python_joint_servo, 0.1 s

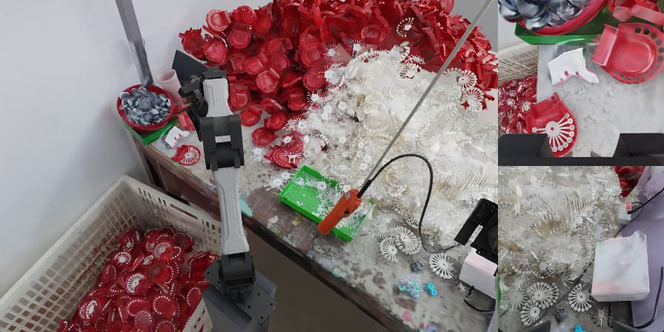R joints 1 74 71 -41 -1 -1, 340 -197 659, 72 2 -69, 3 -100 0, 74. L joints 47 141 133 -68 -28 -36, 300 603 507, -20 47 -86, 97 -2 -23, 21. Camera -202 7 1302, 49 39 -78, 62 -78 0
right.servo_j([0.013, 1.283, 1.245, -0.717, -0.012, -0.015])
right.gripper.move(0.074)
left.servo_j([0.816, 2.463, 2.324, -1.189, -0.486, -0.620])
left.gripper.move(0.021)

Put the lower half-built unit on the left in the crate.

left.servo_j([0.817, 2.477, 2.330, -1.199, -0.492, -0.635])
left.gripper.move(0.020)
